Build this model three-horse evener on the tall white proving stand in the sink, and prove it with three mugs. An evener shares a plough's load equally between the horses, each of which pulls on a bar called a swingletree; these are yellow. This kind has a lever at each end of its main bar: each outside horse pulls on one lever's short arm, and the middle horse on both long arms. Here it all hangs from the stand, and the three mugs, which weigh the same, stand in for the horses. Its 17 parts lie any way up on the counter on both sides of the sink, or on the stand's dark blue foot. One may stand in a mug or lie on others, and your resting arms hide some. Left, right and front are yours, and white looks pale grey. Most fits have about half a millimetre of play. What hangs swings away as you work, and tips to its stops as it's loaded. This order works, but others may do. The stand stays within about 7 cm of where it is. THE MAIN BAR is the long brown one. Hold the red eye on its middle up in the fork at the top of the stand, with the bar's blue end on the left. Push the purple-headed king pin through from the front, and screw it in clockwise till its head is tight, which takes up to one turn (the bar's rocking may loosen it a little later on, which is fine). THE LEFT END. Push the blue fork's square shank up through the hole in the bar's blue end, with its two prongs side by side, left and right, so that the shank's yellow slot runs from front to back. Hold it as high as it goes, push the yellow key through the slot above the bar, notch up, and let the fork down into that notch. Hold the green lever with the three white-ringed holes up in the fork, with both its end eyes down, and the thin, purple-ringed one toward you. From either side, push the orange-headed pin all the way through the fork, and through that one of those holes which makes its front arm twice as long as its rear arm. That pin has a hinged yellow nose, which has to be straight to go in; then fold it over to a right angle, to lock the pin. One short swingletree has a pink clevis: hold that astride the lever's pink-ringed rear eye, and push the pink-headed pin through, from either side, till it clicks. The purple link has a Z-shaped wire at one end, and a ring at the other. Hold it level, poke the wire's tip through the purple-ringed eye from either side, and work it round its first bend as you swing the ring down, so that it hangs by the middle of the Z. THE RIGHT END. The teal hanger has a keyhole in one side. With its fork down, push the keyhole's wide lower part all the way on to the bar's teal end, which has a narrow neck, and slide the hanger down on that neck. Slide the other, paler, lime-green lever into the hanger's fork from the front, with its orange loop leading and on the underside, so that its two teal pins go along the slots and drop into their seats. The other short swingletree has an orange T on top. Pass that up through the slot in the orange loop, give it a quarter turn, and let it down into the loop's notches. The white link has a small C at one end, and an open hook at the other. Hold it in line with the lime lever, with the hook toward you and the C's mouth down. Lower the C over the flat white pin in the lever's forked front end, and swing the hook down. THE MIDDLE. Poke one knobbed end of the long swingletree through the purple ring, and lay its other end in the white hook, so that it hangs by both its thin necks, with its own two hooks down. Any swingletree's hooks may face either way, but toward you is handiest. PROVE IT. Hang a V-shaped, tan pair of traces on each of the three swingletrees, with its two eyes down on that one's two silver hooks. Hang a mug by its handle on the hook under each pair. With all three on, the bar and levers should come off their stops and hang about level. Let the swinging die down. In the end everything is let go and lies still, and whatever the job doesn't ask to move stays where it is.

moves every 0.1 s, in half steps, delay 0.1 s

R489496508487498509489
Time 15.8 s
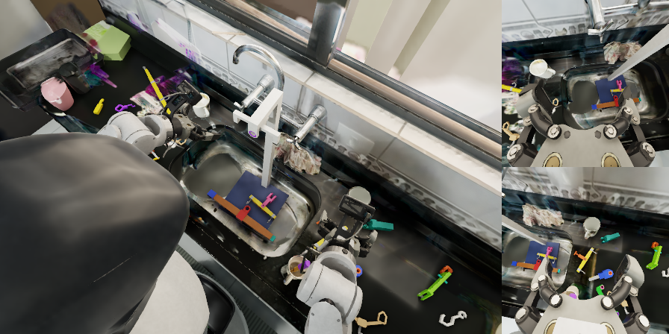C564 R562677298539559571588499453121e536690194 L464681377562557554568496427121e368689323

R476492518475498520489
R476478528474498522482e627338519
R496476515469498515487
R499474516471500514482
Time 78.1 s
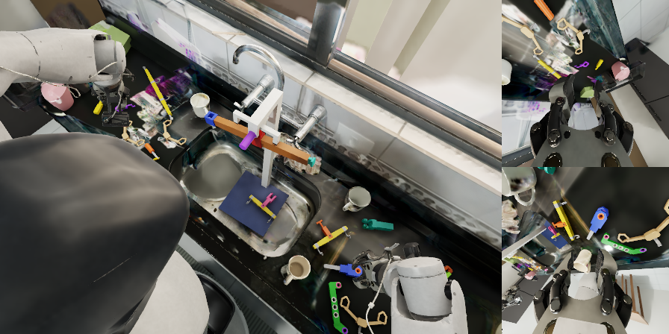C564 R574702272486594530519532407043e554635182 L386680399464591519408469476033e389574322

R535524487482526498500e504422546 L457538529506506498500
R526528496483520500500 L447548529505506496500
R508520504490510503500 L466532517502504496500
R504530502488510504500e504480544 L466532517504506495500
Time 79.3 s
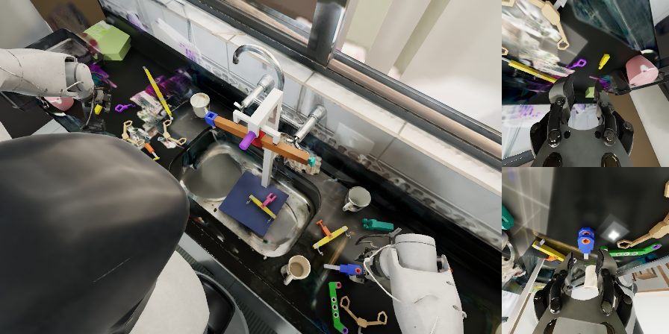C564 R579721272482598509482506402043e557620210 L364702415481592535402482493033e372587334

L461542528507512493500
Re490474524 L446552527507510493500e474546526
Re488468528 L463534517504506495500e487530519
R504496499 L460534517505508496500
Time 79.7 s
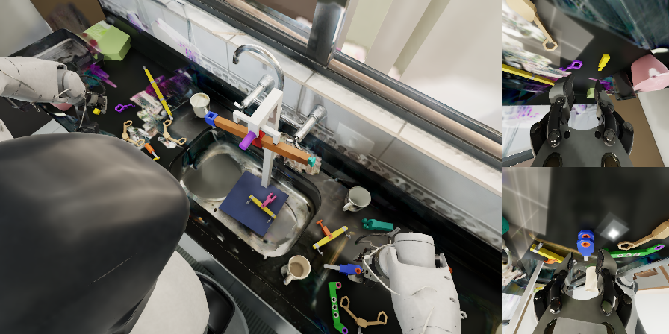C564 R579723272481598507481504402043e557619214 L357709420489591541401488499033e367594337

L460542527507512493500
Re489474525 L449550525505510494500
Re485466533 L462534520504508495500
R505498496 L471528518504506495500
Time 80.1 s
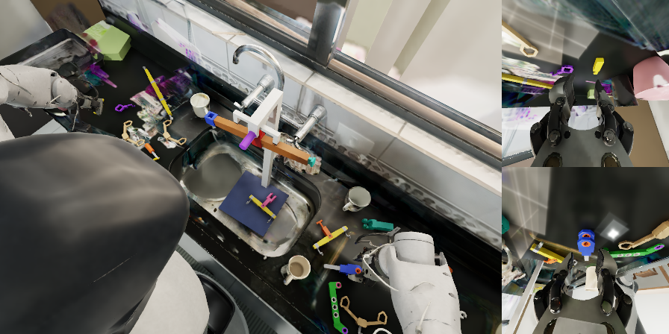C564 R579723272481598507482504402043e556616216 L349717425496589545401492507033e361603340

L474526519504506495500
L475526513504506495500
Re483472535 L479520512505504496500
Re481470538 L484516509503502498500e495524506
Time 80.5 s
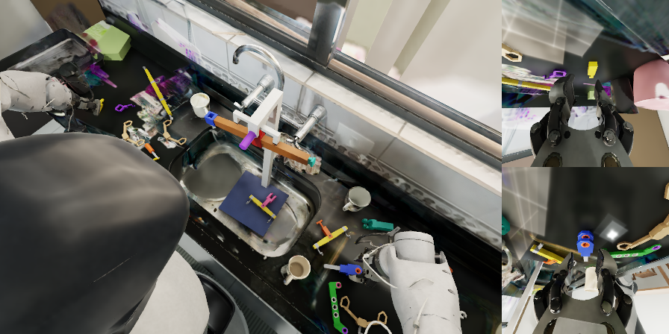C564 R579722272481598507482504402043e554614219 L345721428501588547401495512033e357610341

R506498495 L489514508502504499500e497520507
L489512505
L491510504500502497500
Re484480529 L492508506
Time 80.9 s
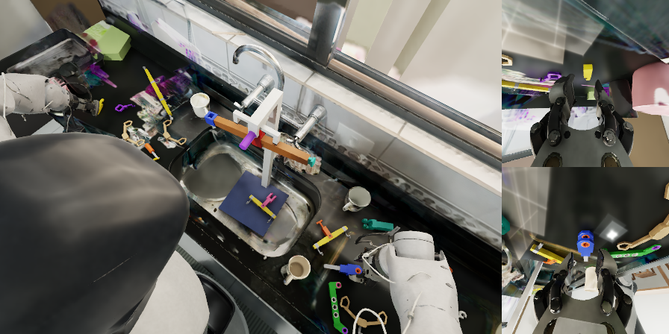C564 R579722272482598507482503402043e553611223 L342723430503587548401496514033e356613342

Re483478532 L489510505502502499500
R505498496 L492510503
L494508502
hold
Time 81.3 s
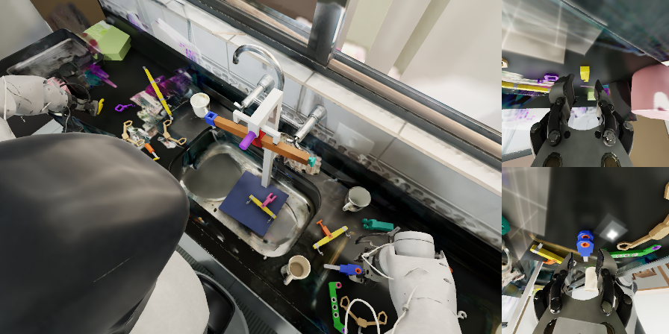C564 R579722272482598507482503402043e551609226 L341725431505587549401497516033e355616342

hold
hold
hold
hold
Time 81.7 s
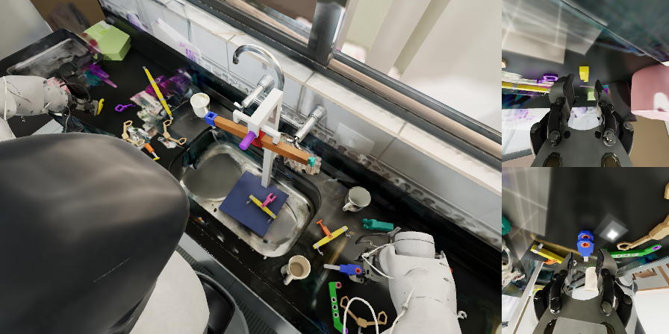C564 R579722272482598507482504402043e551609226 L341725431505587549401497515033e354617342

hold
hold
R494520502 L505518514
R491542501 L507534527503500500500
R490544500 L503536525
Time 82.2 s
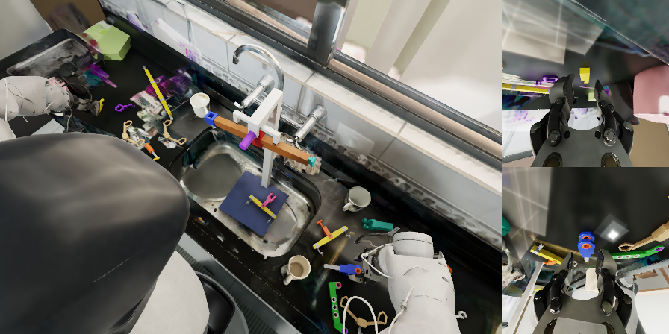C564 R579725273482598507482504402043e551610227 L341727433505587549401497516033e354619343

R493534500 L502532516
R497520502 L500520510
R497514500 L501512504
R500506500500500500480 L500506503500500500484
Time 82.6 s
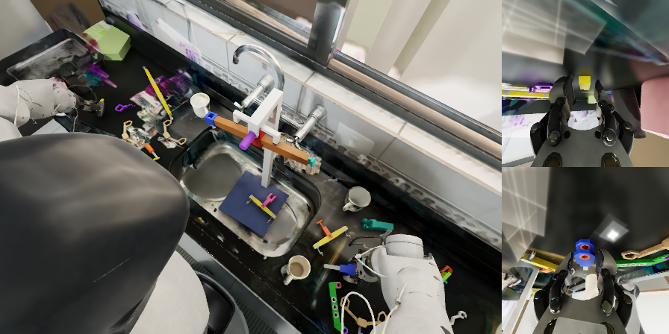C564 R578730273482598507482504402043e552613229 L342732436505586550401496516033e354626344

R500502500500500500480e496498508 L500506497498500501484
R500500500500500500487 L500500500500500500490
R500500500500500500490 L500500500
R500500500500500500490
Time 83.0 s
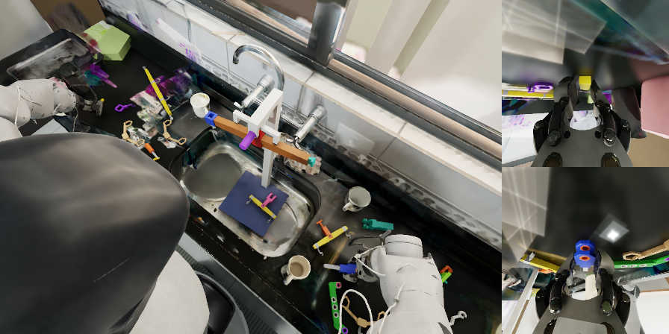C564 R577731273482598507482504402034e552613230 L342732436505586551401496516019e355626344

R500500500500500500490
hold
hold
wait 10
L500500500500500500510
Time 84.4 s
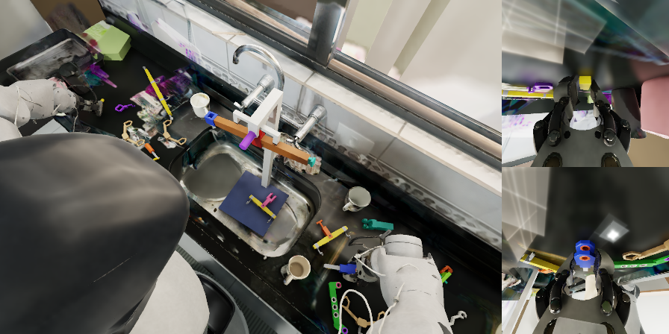C564 R577731273482598507482504402035e552613230 L342732436505586551401496516019e354626344

L500500500500500500510
L500500500500500500507
hold
hold
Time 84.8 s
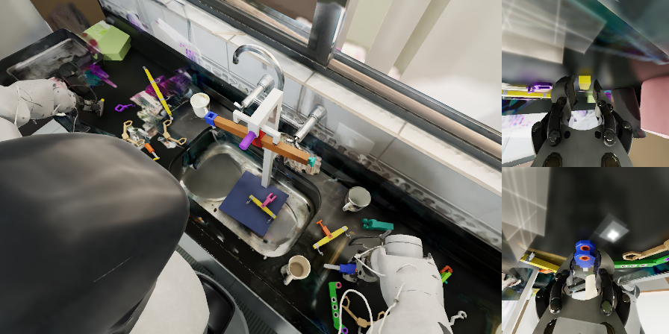C564 R577731273482598507482504402035e552613230 L342732436505586551401496515028e354626344

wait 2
L500490493498500501506
L498478484498500501506
L496464481
L495456479
L496468491
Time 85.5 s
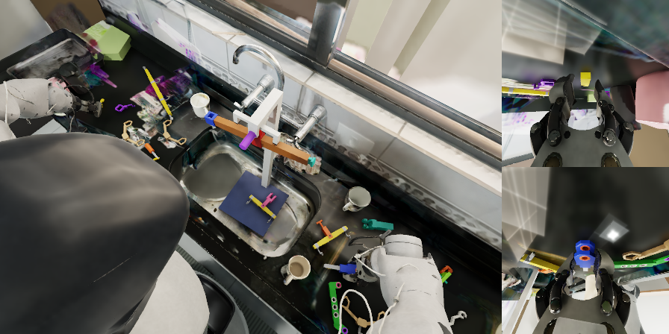C564 R577731273482598507482504402035e552613230 L341728432504587550401496515033e353621342

L498484501
L500496503
L501496504
L501496504
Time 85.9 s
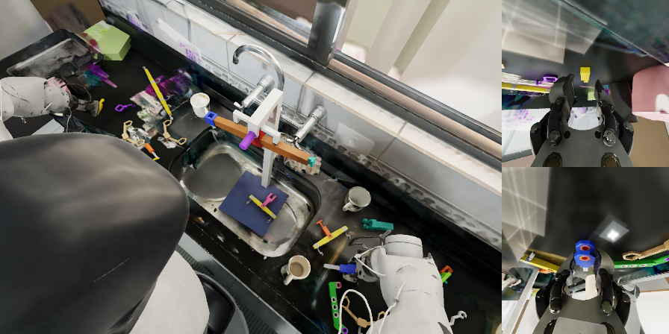C564 R577731273482598507482504402035e552613230 L341726431505587550401496515033e353618341

L500496503
L500496503
hold
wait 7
R500500500500500500514
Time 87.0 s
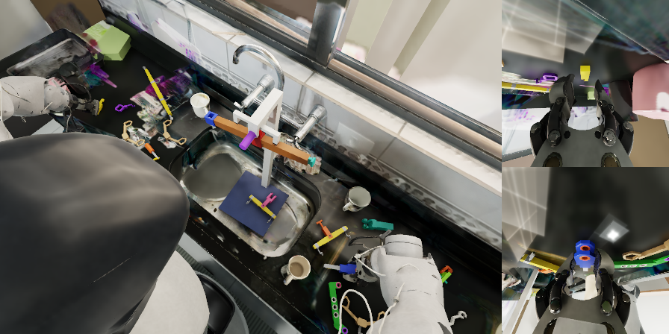C564 R577731273482598507482504402035e552613230 L341725432504586550401496515033e353617341

R500500500500500500507
hold
hold
hold
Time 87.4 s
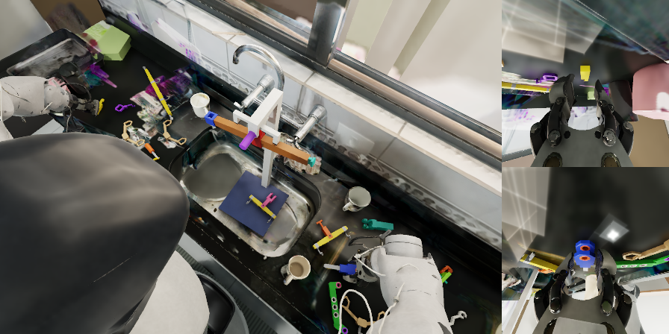C564 R577731273482598507482504402042e552613229 L341725432504586550401496515033e353617341

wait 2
R503486500500500500506
R504474499500500500506
R510460497
R512452496
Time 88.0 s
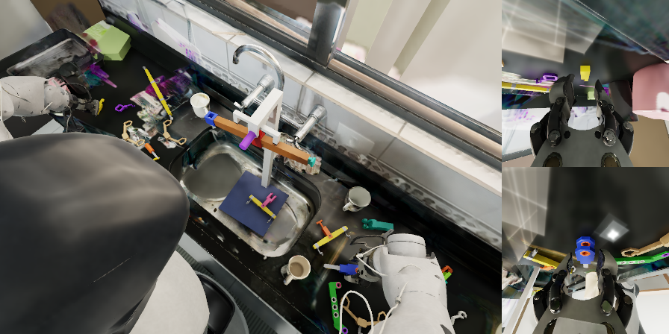C564 R578727273481598507482504402046e551612229 L341725432504586550401496515033e353617341

R510468500
R506490501
R500500497
hold
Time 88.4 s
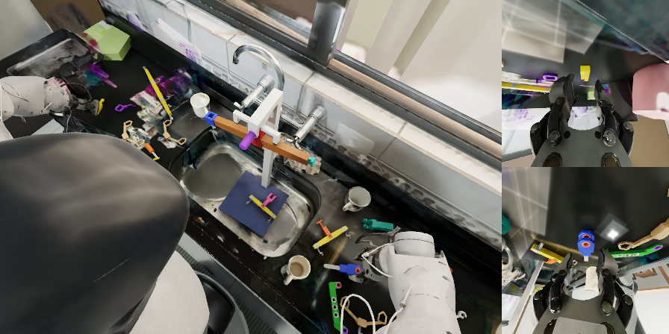C564 R579722273482598507482504402047e550609227 L341725432504586550401496515033e353617341

L500500500497484492500
L499500498495470484500
L502500499498468480500
L502502499496468481500
Re491492514 L500502497496468481500
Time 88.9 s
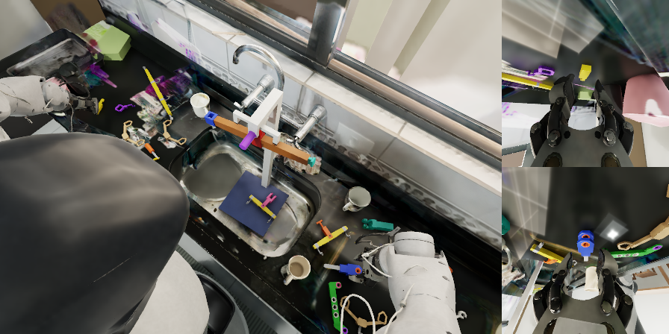C564 R579722272482598507482504402047e550609228 L340725432503587549400507495033e351618340

Re490492517 L502500499498468480500
L500502497496468481500
L502504496496468481500
L502500499498468480500
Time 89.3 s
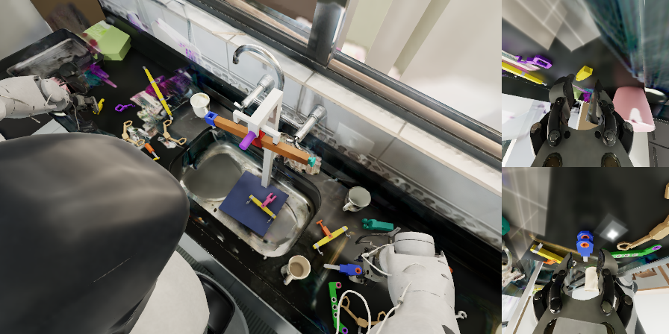C564 R579722272482598507482504402047e549608229 L339725431504588547406519471033e349619338

L502500499498468480500e499500498
L500502497496468481500e499500498
Re491494514 L498502497495468484500
Re492494516 L502500499496468481500
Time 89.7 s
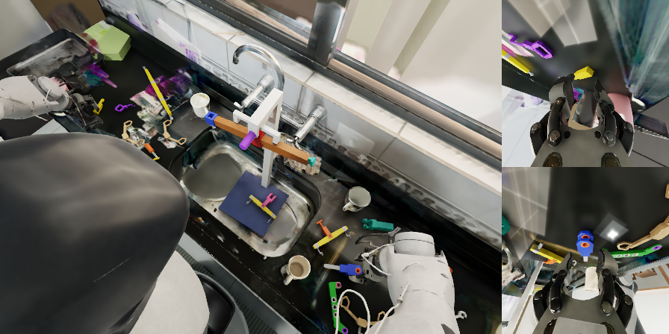C564 R579722272482598507482504402047e549608229 L339725431505589546420531449033e348619338

L500502497496468481500
L500502497498466480500
L500500500498466480500
L500502497496468481500
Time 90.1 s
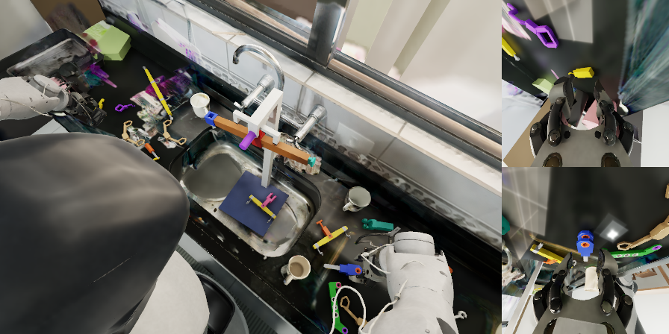C564 R579722272482598507482504402047e548607231 L338725430506589545440539430033e346620336

L500500500497468482500
L500500500497468482500
L500502497498468480500
L500502497498468480500
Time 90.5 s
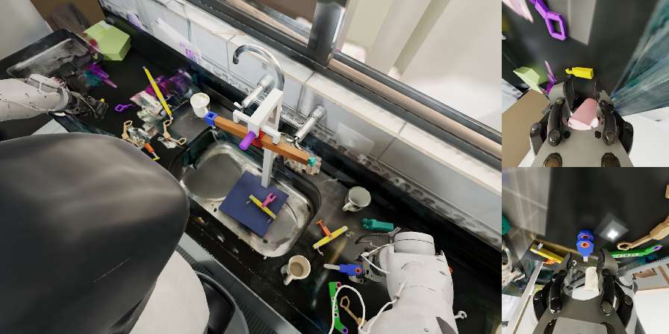C564 R579722272482598507482504402047e548607231 L338725430507589544464544418033e344621335

L498502497496468481500e501500502
Re494496509 L500502500496468481500e501500502
Re493496510 L496500498495468484500
L500500500497468482500
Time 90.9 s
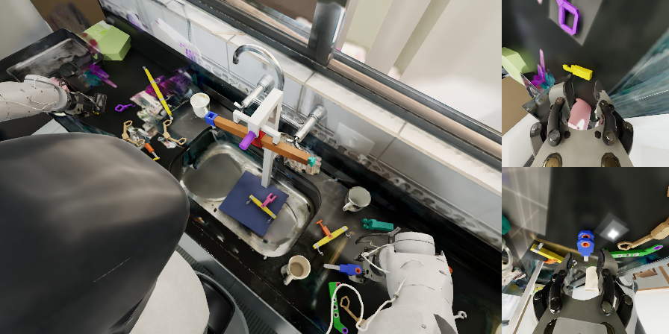C564 R579722272482598507482504402047e548607232 L337726429509589544492545411033e344621335

L500502497497468482500
L500504497496466481500
L500502497496466481500
L499502498497468482500
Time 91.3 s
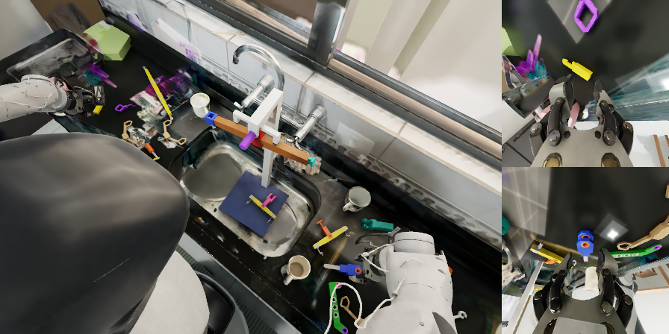C564 R579722272482598507482504402047e547607232 L337726428510589544520541411033e343622334

L499502498497468482500
L500504497496468481500
L502502496496468481500
L499502498497468482500
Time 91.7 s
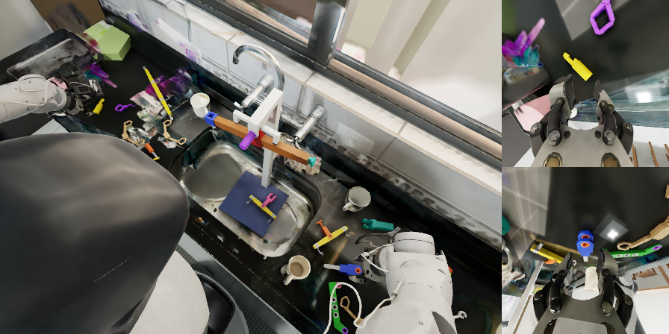C564 R579722272482598507482504402047e547607233 L337726427512589544546535418033e342623334

L499502498497468482500
L499502498498468480500
L499502498496466481500e505496504
L496502498497466482500e505496504
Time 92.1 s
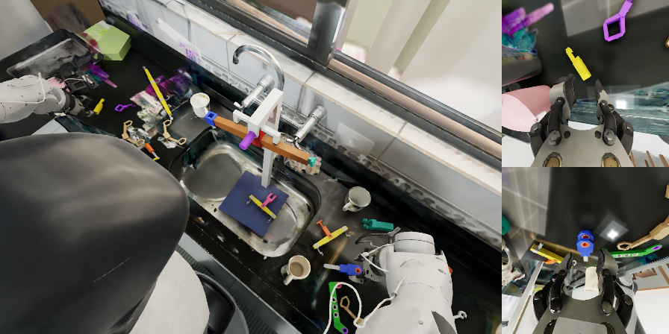C564 R579722272482598507482504402047e547607233 L337727426514588545569524432033e342623333

L496500498497468485500
L498502497495468484500
L500500500496468481500
L499502498496468481500
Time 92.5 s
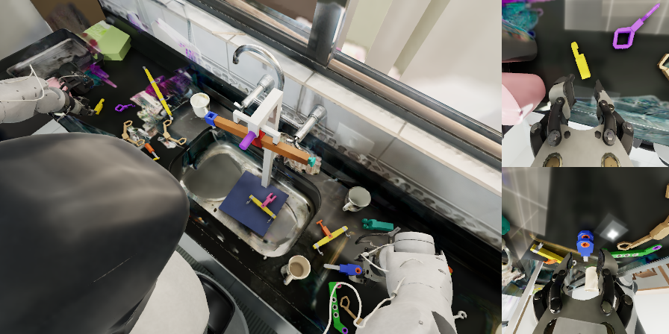C564 R579722272482598507482504402047e547607233 L337727425514588546586512450033e342622333

L497502500497466482500
L499502498497466482500
L499504496496468481500
L499502498497482490500
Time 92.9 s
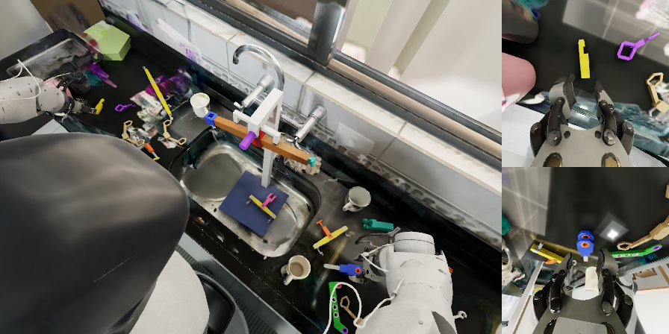C564 R579722272482598507482504402047e547607233 L338727425515587547596498473033e342622333

L497502500
hold
hold
R496522501 L504520509504500499500
R491542501 L507538520506500498500
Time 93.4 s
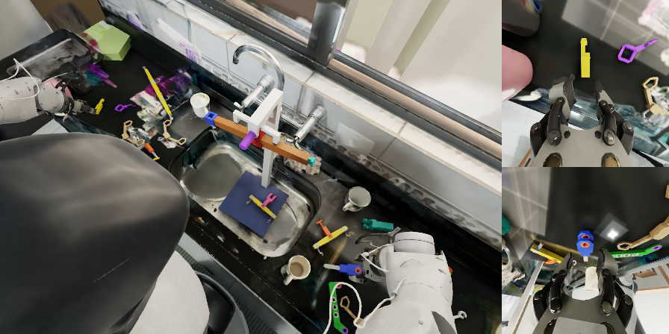C564 R579723272482598507482504402047e547607233 L338728425515587548597496477033e341624333

R490544500 L507540517
R493532500 L505528516
R498520501 L505514514
R498512501 L503508508
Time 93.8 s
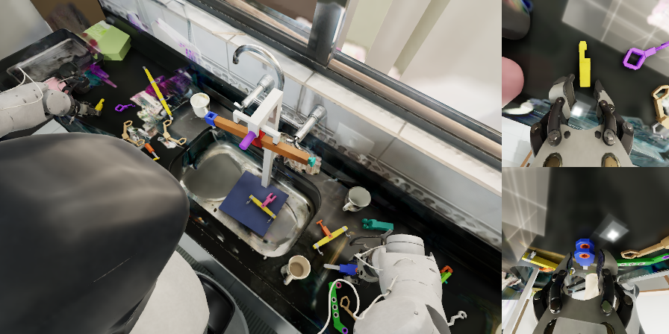C564 R578730273482598507482504402047e548611235 L339734428515586549597496477033e339633332

R500506500500500500477 L500504503502500499484
R500502500500500500477 L500504500502500499484
R501500502500500500485 L499504498500500500489
R500500500500500500490
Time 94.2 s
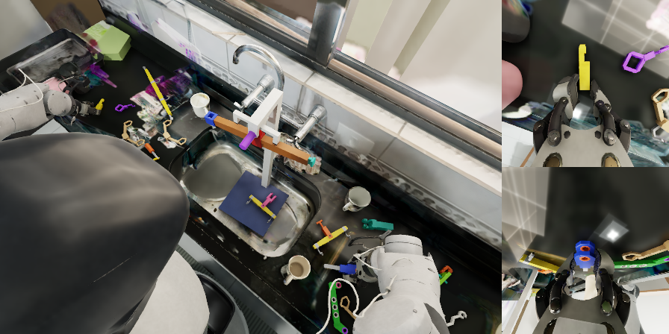C564 R577731273482598507482504402034e549612235 L339735429516585550597495477019e339635332

R500500500500500500490
R502500499500500500490
hold
L499502498500500500482
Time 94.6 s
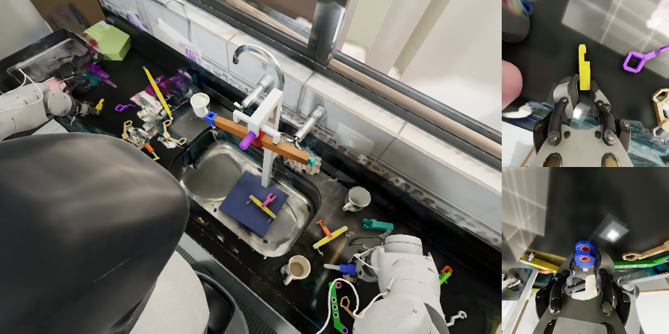C564 R577731273482598507482504402035e549612235 L339735429516585550597495477018e339635332

L500502497500500500482
L500502497500500500483
L500502497498500501483
L500502497498500501483
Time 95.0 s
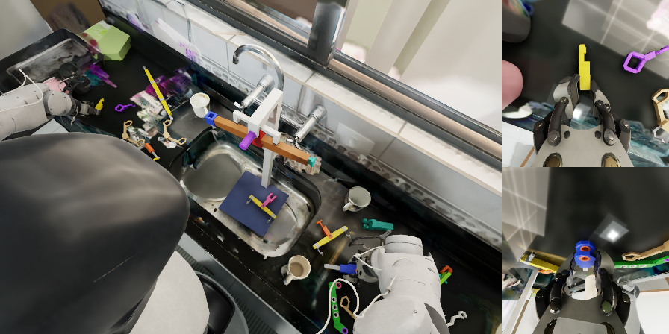C564 R578731273482598507482504402035e549612235 L339735429516585550597496477018e339635332

hold
hold
R500480500 L502482499
R500460500 L502462499
R502448503e494468475 L498444504
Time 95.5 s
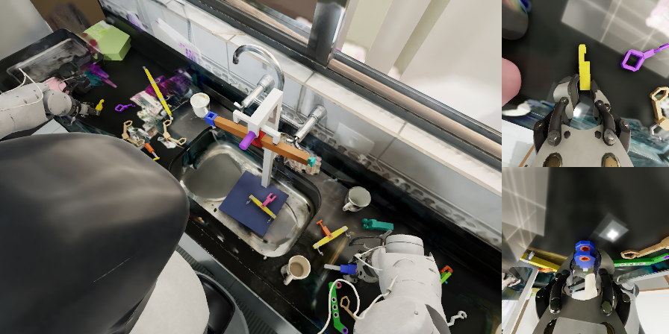C564 R577729272481598507482503402035e548610234 L339733428516586549597495478018e339633332

R501448502e494468475 L497442507
R499468506 L496464505
R500488503 L499484506
L501494504
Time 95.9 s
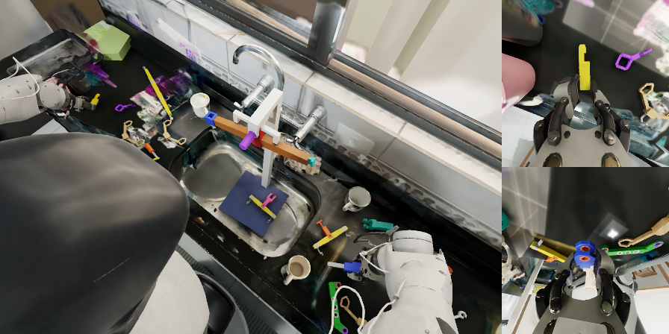C564 R578721273482598507482504402035e547606231 L339726428515586549597496477018e341624333

L502492506
L500492507
L500492507
L502492506
L501494504
hold
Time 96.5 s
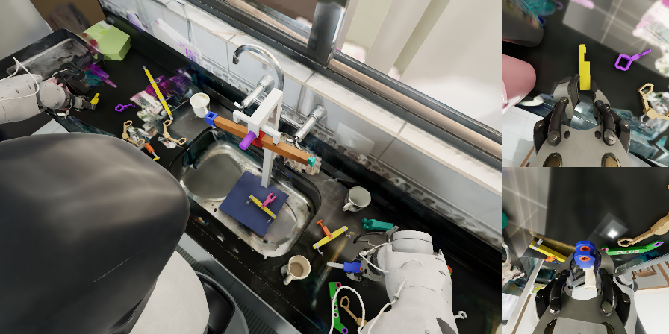C564 R577721273481598507482504402035e547606231 L339725428515585550597496477018e341624333

hold
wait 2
R477492519509502506490 L523486488497502492490
R454486538517504513490 L546472474494504485490
R444480548519504516490 L552466470493504483490
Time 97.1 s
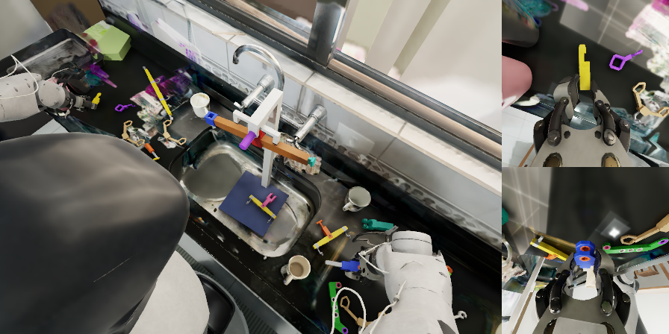C564 R574720275479597511481507402035e547605230 L343723427520585549597491477018e342622333

R463486531513502511490 L531480478495502489490
R463486531513502511490 L532480477495502489490
R451484541517504513490 L546474472492502486490
R441482548521504515490 L554468468493504483490
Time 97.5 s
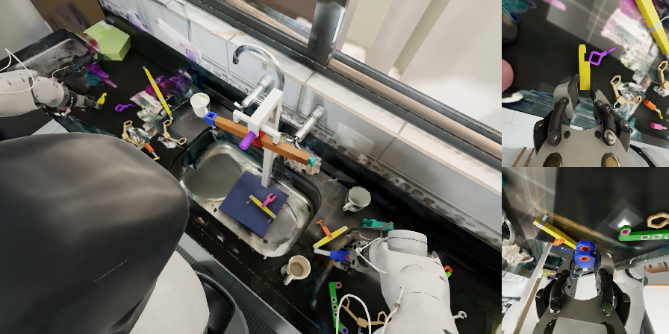C564 R566718282471593521477515404035e548604227 L352718422529585545595480476018e343614332

R461486531513502511490e509506479 L534480478495504489490
R462486530513502511490e511510477 L531480478493502490490e512474499
R452484542518504514490 L546472472493502483490e515468497
R440482546517504517490 L553470467493504483490
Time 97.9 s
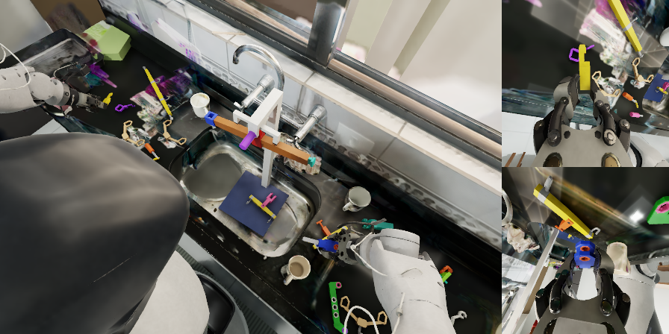C564 R557715290464588532473523407035e549605223 L361712417540582540591468475018e344609330

R461490528511502512490 L532484477493502490490
R461492528511500512490 L534480478495502489490
R451490541515500517490 L547472473493504483490
R438486547516500518490e515528494 L555466467492504481490
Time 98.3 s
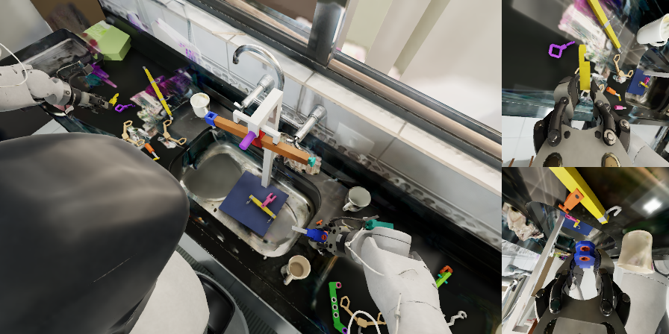C564 R547713297457580541469530410035e550607222 L370707412549580536587458475018e346604329

R461494528511500512490e513522491 L533478481495502489490
R461494528511498515490 L534478478495502489490
R451492541513496518490 L546472472494502485490
R441492548514496519490 L555466467492504481490
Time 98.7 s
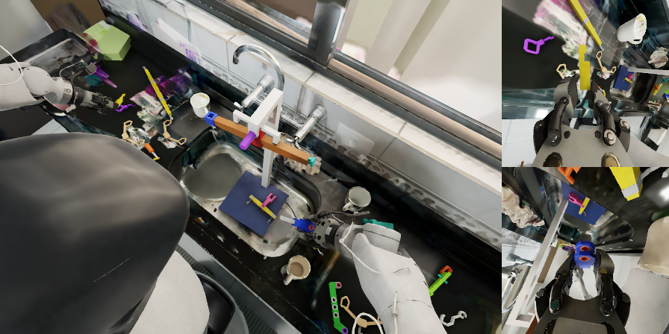C564 R538711304448571548466534412035e552611223 L379701407558575531582448475018e346601326

R462498530507498513490 L534480478495504489490
R464498529508496514490e508530511 L535480480495502489490e508486497
R451494541511494519490e510542517 L547472473494502485490e508482494
R440496546514494522490 L555468467493504483490
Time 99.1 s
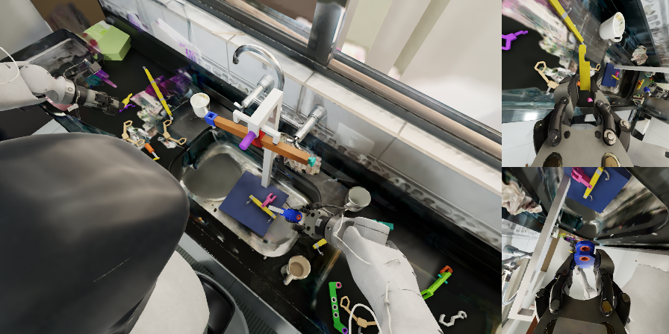C564 R529711312439561551465537414035e553616226 L389695402566570527575438476018e346598325

R464500529508498514490 L534480478495504489490
R464498529507498513490 L534478478495504489490
R453492541511496519490 L549470472493502483490
R438492547512494523490 L558464468492504481490
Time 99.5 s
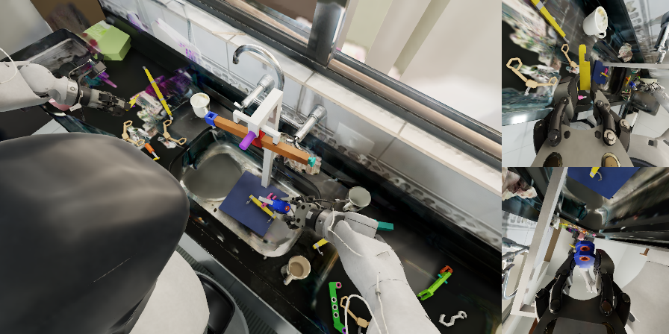C564 R521710319432549554462538416035e554622231 L397690397573564523568430478018e346596323

R461500528507496513490 L535480480495504489490
R464496529505496514490e498532518 L535478480496502488490
R456484542507498520490e496542522 L549472472493502483490
R444482548505498524490 L557466466492504481490
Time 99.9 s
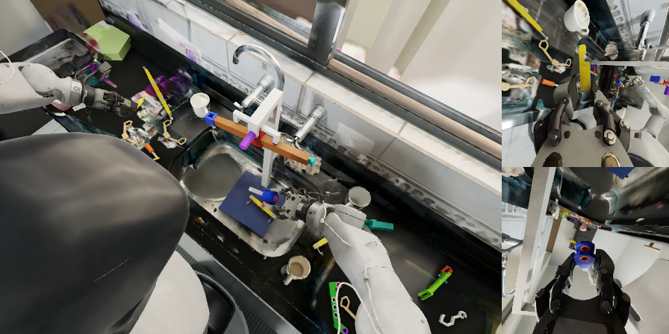C564 R512708327425538554459538417035e553629236 L407684392580557519559422480018e346595321

R464490529503498515490 L535480480495502489490e506492498
R465488530501500514490 L535478480495502489490e506492498
R458478541500502520490 L546474472492504486490
R445470547500500524490 L557466466492506481490
